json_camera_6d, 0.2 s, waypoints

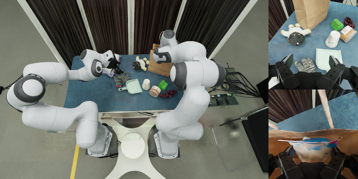R 249 -291 1228, 10 15 98, 93 35 -15, 74. L -101 -171 1143, 64 13 76, 35 83 -43, 80. Camera 1159, 1 -46 -89
{"right": {"position": [0.249, -0.291, 1.228], "rotation": [0.363, -0.926, 0.105, 0.926, 0.346, -0.153], "gripper": 0.074}, "left": {"position": [-0.101, -0.171, 1.143], "rotation": [0.688, -0.540, -0.485, 0.350, 0.832, -0.429], "gripper": 0.080}}

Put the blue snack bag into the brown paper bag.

{"right": {"position": [0.247, -0.287, 1.237], "rotation": [0.361, -0.923, 0.135, 0.929, 0.342, -0.144], "gripper": 0.074}, "left": {"position": [-0.101, -0.171, 1.144], "rotation": [0.688, -0.540, -0.485, 0.350, 0.833, -0.429], "gripper": 0.080}}
